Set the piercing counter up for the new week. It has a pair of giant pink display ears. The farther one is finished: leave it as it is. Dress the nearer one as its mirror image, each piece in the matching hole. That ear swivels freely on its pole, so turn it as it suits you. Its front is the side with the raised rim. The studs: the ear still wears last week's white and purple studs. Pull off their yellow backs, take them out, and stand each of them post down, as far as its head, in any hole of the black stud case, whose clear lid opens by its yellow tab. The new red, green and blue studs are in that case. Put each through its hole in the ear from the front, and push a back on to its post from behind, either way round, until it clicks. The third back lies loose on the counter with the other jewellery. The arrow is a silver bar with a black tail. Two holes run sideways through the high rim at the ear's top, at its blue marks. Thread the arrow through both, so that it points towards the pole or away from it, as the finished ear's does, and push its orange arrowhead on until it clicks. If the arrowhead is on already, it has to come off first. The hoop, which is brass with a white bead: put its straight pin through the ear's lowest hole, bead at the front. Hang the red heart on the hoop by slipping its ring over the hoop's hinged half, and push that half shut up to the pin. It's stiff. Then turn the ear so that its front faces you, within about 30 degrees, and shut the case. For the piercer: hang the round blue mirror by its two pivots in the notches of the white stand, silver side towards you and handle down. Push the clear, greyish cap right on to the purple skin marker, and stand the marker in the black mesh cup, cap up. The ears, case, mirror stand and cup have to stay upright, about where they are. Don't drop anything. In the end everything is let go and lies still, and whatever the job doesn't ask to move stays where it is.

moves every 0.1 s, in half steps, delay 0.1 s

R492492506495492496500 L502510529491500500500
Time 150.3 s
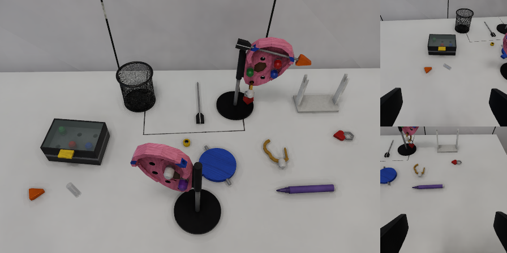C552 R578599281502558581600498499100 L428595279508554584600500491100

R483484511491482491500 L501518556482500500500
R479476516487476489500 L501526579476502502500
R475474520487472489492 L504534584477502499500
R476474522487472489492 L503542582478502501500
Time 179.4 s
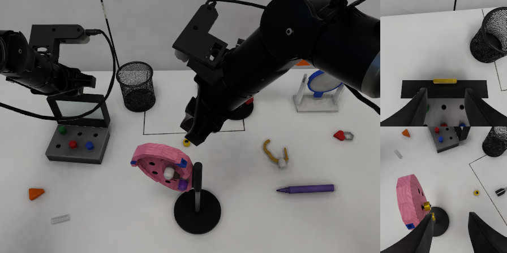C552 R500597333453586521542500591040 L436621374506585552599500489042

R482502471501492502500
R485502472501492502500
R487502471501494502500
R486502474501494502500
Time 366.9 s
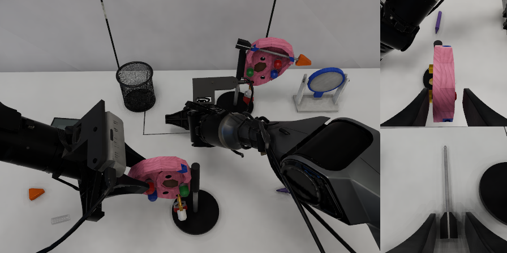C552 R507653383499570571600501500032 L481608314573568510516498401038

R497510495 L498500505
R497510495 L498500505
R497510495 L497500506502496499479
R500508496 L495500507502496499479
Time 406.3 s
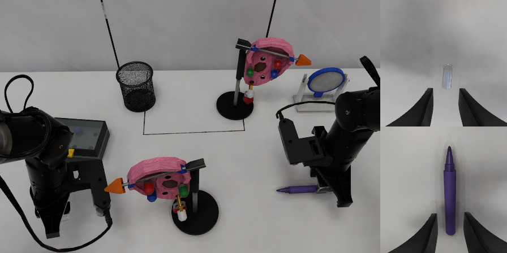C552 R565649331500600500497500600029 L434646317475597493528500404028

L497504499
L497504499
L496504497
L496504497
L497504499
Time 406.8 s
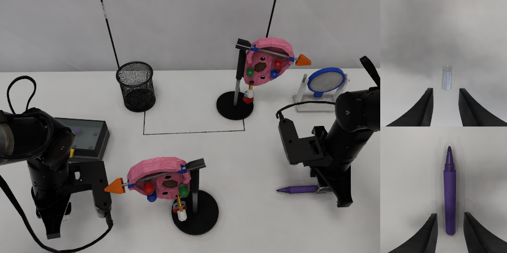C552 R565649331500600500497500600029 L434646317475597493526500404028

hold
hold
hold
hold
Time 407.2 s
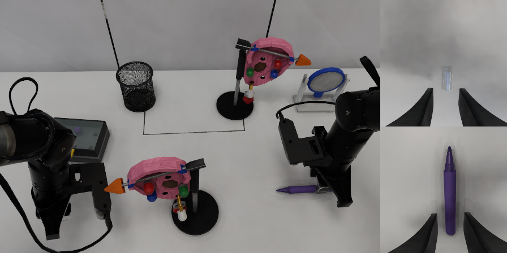C552 R565649331500600500497500600029 L434647317474596493525500403028

R498510501 L503510501
R498518501 L505518502500502500500
R498522501 L507524501500504500500
R498522501 L506522499
R498520501 L504518500
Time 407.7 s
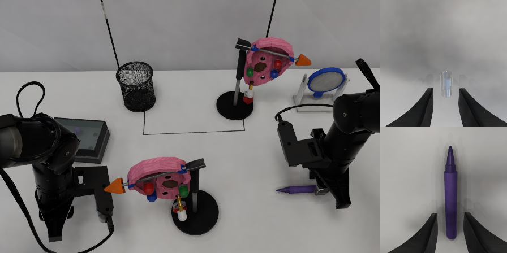C552 R565651331500600499497501600029 L435650317474596493523499403028

R497520499 L502516499
R499520498 L500516500
R499520498 L500518500
R498516496 L500512500
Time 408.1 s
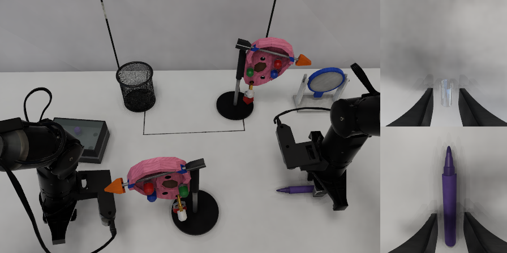C552 R565654331500600500497500600029 L435652317474596493522499403028

R499510498 L500506500
R499506498
R498504496
R498502496
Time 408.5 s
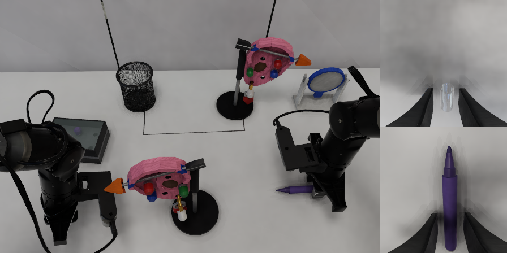C552 R565655331500600500497500600029 L435654317474596494523500403028

R499502498
hold
hold
hold
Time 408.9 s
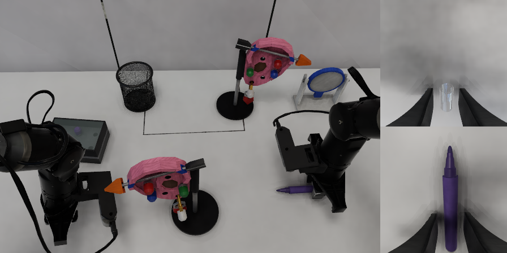C552 R565655331500600500497500600029 L435654317474596493523500403028

R499500498500500500472 L500500500500502500472
R499500498500500500472 L500500500500502500472
R500500500500500500486 L500500500500502500487
R500500500501500502487 L500500500500500500487
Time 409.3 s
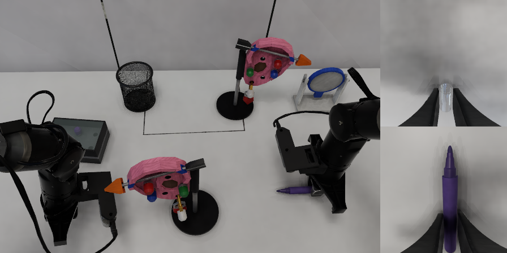C552 R565656331500600500497500600014 L435654317474596493523500403015

R498500501501500502487 L500500500500500500487
R498498501
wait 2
R496456500 L494456501499500498490
R493412499499502503490 L488414499500498496490
R473414505494512514490 L462418502502490483490
R453438509489520526490 L443444503502478470490
R431464512487526534490 L453470505503472462490
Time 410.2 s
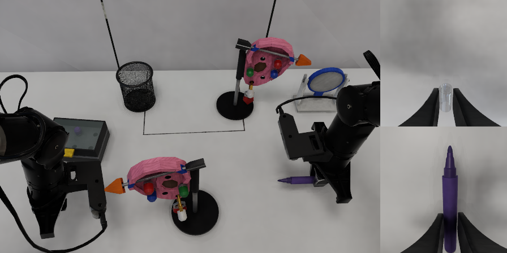C552 R562646332497600500500500600014 L432645317478597494525500403015

R421474513486528537490 L474480507503470462490
R413480515486526537490 L503482514505472463490
R408482515485526535490 L518478520506472465490
R428486509489520526490 L519478524508478473490
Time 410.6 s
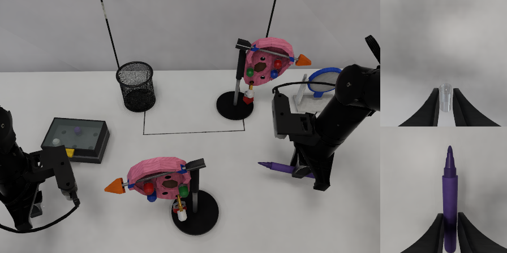C552 R551642335477597496514507599014 L427643317499600491541492409015

R426486510489520526490 L523474531509478475490
R418486512487520527490 L527472533508476473490
R422486512488518524490 L527472533507478476490
R419484514489518526490 L531470533505478475490
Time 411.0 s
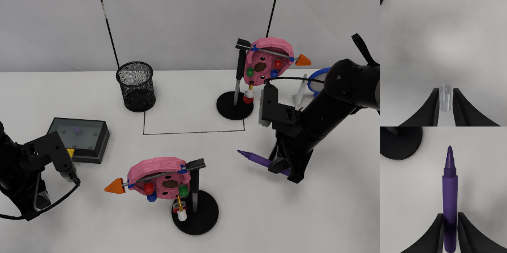C552 R539640337463593495524514596014 L430641321513599495551489414015

R414482514489520526490 L537470535504478473490
R419482514489518526490 L535472531502478474490
R415480516489518526490 L537472535501478472490
R411480520490520528490 L540470540503476471490
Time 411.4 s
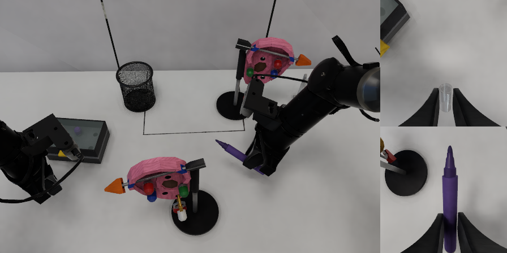C552 R527639339451587495531523592014 L435637326526597500559484421015

R416480520491518525490 L539470538502478474490
R413478524492520527490 L540466542502478474490
R411476525492520527490 L541464546501476472490
R416476525494520526490 L540464545501476472490
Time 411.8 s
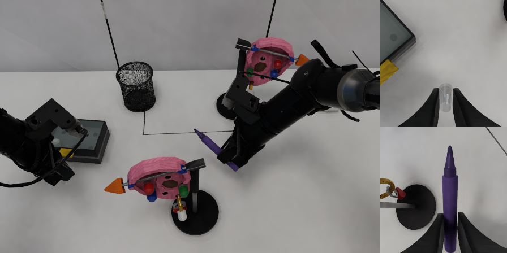C552 R514637342439579496537532587014 L441634332537593505565478427015

R413476524492520527490 L540462549501474472490
R411474525492520527490 L541460551501474472490
R414474526492518527490 L541460551501476472490
R411474525492518527490 L539458552501476472490
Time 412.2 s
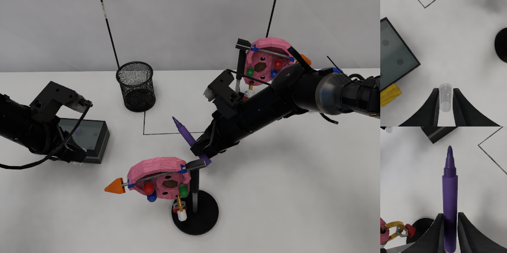C552 R501634345429571500541541582014 L446630339548587512571470436015

R408474524492520527490 L538456554503474471490
R410474523492520527490 L538454554501476472490
R417462531494516523490 L541452560501476472490
R425452542495514521490 L539448565503474471490
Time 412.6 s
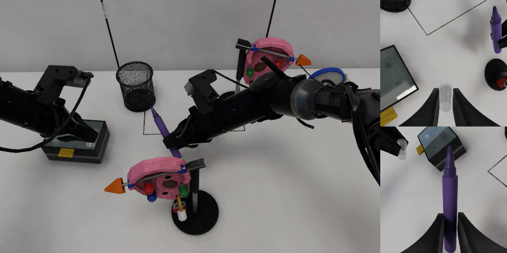C552 R487632349421561505543550575014 L452625347556580520574461446015

R435448544495512516490 L536450560504476473490
R459462529497508511490 L535446565503474471490
R478480514498504505490 L534442572503472471490
R490492503 L530444570502474474490
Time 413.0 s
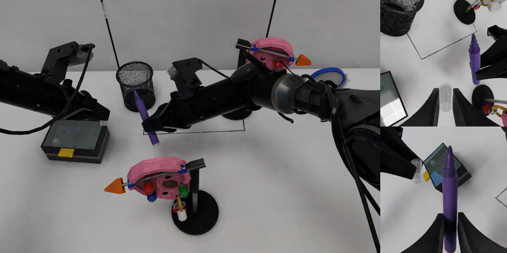C552 R478626354417555510544554572014 L457619356564572527575451455014

R494494501 L526446566503476476490
R494492501 L523448560504480478490
R494492501 L519452553505482479490
R494492501 L517456545504484482490
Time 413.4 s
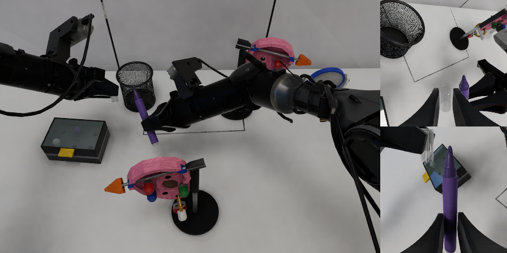C552 R478626355417555510545554571014 L461613365568565535574443464014

R496494500 L515460537504488486490
R497498499 L512466530503490489490
L514474522503492489490
L516480517502492487490
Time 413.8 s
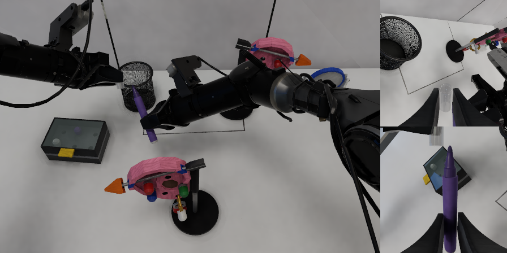C552 R478626355417555510545554571014 L463610370569561540573439468014

L521482514504492486490
R498496496 L525484509504492486490
R499496498 L524488507502492487490
L519488506502494492490
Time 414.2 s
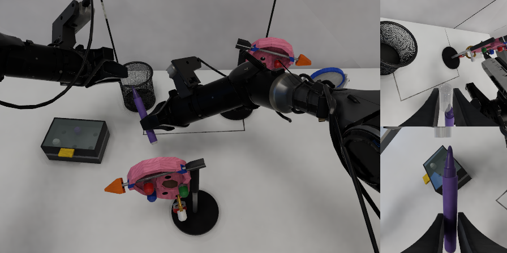C552 R478626355417555510545555571014 L466609372570557543571435472014

L512486505503496494490
L506486503504498495490
L502486504
L502484504
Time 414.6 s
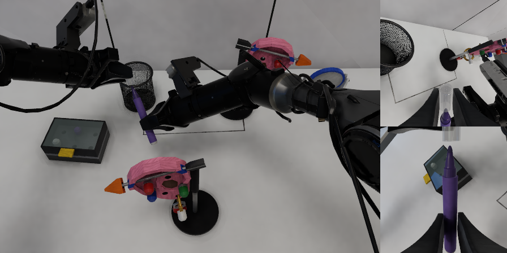C552 R477626355417555510544554571014 L468610372570556544570433473014

L500484504
L500486504
L500486504
L499488503
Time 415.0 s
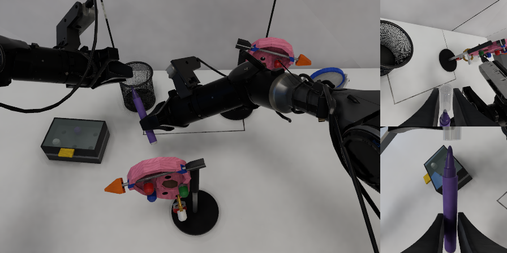C552 R477626355417555510544554571014 L468609372571555545569433473015

L499490503
L499492503
L499492503
L498494501
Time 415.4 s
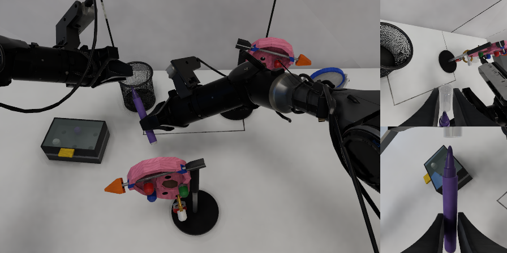C552 R477626355417555510544554571014 L468609372571554545569433473015

L500494500
L500496500
hold
hold
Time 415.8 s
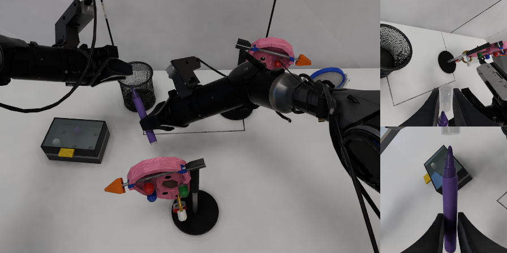C552 R477626355417555510544554571014 L468608372571554546569433472015

hold
L499504498
L497510495
L500514491
L504518486
L505518484
L507518483
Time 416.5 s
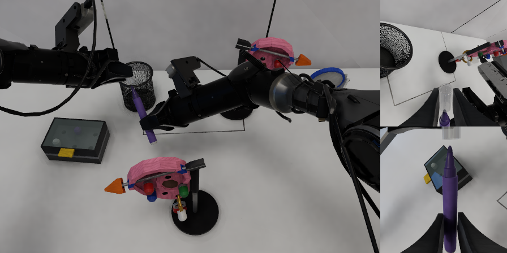C552 R477626355417555510544554571014 L468609372570554547569433472015

L508516485
L508514489
L505510493
L505508493
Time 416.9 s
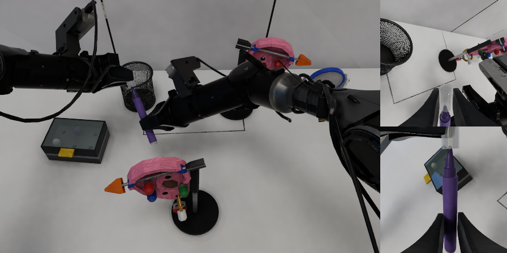C552 R477626355417555510544554571014 L468610370570553547569433472015

L505510493
L505510493
L503508494
L503504496
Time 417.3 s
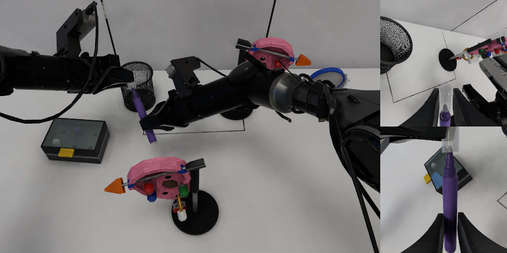C552 R477626355417555510544554571014 L469611370570554546569433472015

hold
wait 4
L504506495
L506510490
L505512488
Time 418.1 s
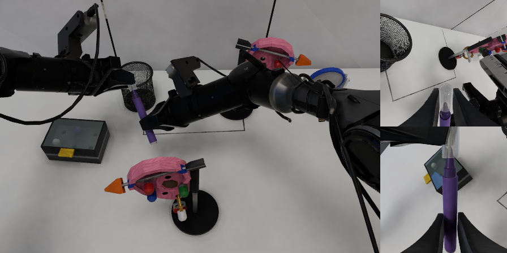C552 R477626355417555510544554571014 L469612369571554545569433472015

L506508490
L503504494
L502504495
L503506494
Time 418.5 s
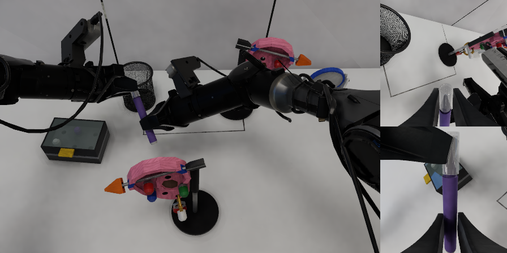C552 R477626355417555510544554572014 L470614367571554545569433473015

L503504494
L503504494
L504504495
L503504496
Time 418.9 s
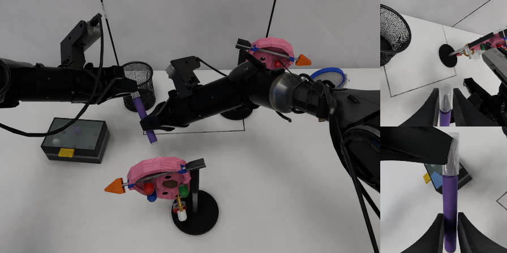C552 R478626355417555510544553572014 L470614366570554547569433473015

L504504495
L504504495
L503504496
L503504496
L503502496
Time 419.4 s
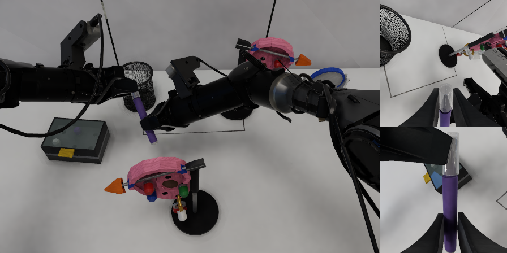C552 R477626355417555509544554572014 L470614366570554547569433473015

L503502496
L503502496
L503502496
L503502496
L503502496
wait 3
L502502499500502500514
L502500499500502500513
L502500499500500500510
L494496506
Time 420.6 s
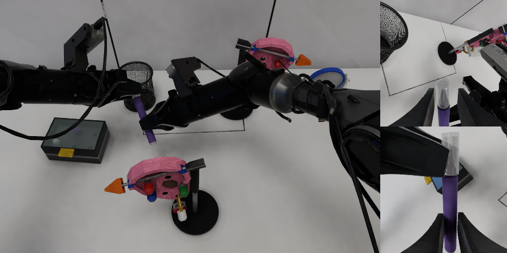C552 R477626355417554509545556570014 L472614365571554545569434471026

L489496508
L489496508
L492496506
L494496506
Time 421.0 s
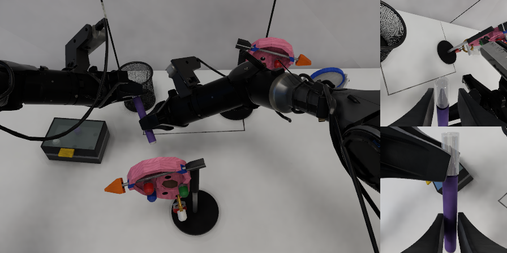C552 R477625355417554509544555571014 L472615365571554545569434471026

L504506498
L511514492
L513520486
L509516491
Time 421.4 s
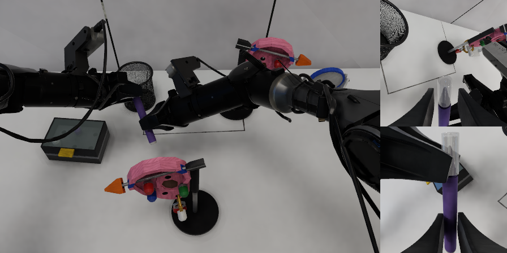C552 R477626355417554510544555571014 L472616364571554546569433473026

L510512493
L510510493
L511512492
L511514492
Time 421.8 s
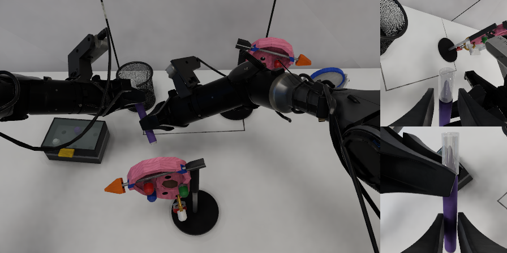C552 R477626355417555510544555571014 L473618363571554546569432473026

L511512492
L511512492
L508510494
L505506497
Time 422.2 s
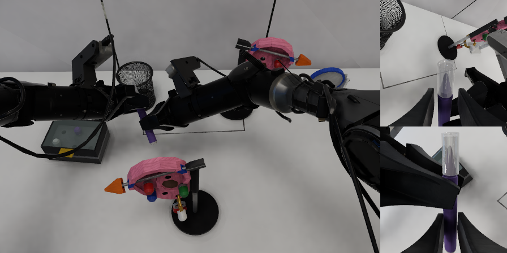C552 R477626355417555510544555571014 L475620361571554546569433473026

L502504499
hold
hold
hold
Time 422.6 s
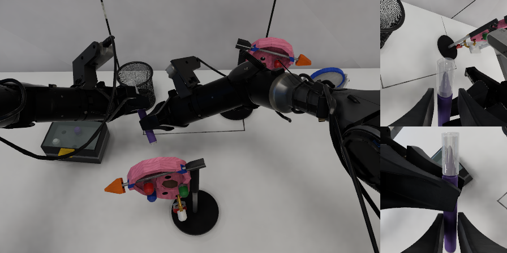C552 R477626355417555510544555571014 L475620361571553546569433473026

hold
hold
hold
L500500500500500500474
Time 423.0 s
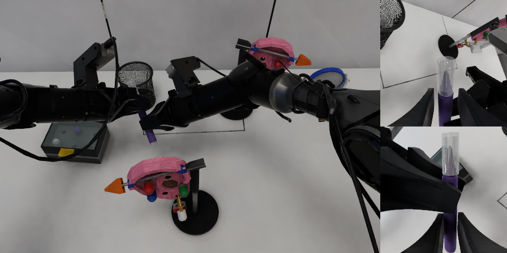C552 R477626355417555510544555571014 L475621361570554546569433472026

L500498500500500500474
L502498499499500498487
L502498499499500498487
L502498499500502500487
R500500500498500501515
R500500500498500501515
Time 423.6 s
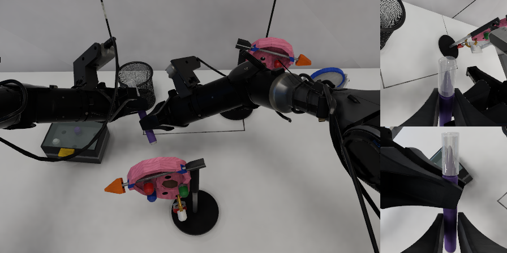C552 R477626355417555510544554571015 L475621361570554547569434472014

R499500498498500501511
hold
hold
hold
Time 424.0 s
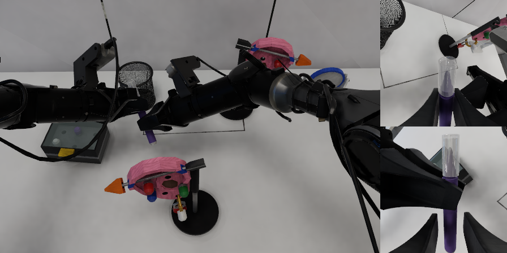C552 R477625355417555510544554571028 L475621361570554546570434472014

hold
hold
hold
R512494498
R520488496
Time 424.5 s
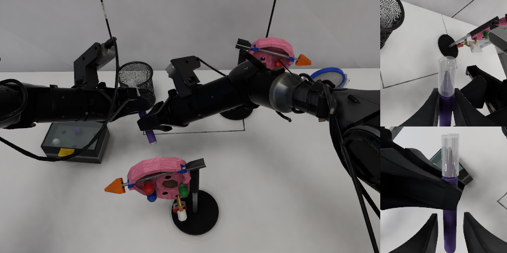C552 R477625355417554510544555571028 L475621361570554546569434472014

R528486497
R530486500
R528490501
R524494498
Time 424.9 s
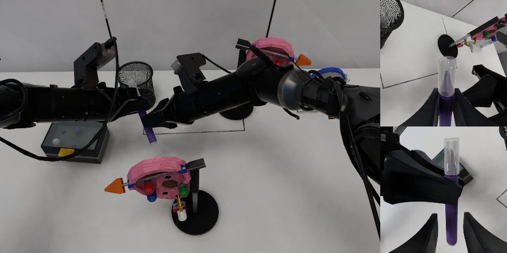C552 R480623354416554509544556571028 L475620361570554546569434472014

R523496497
R523496497
R524496498
R518498500
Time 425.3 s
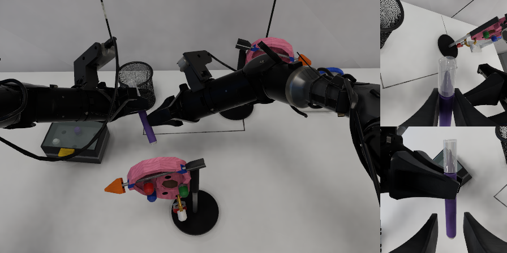C552 R483621354416553509544556570028 L475620361570554546569434472014

R513502500
R509504500
R508504498
R508504498
R508504498
R506504499
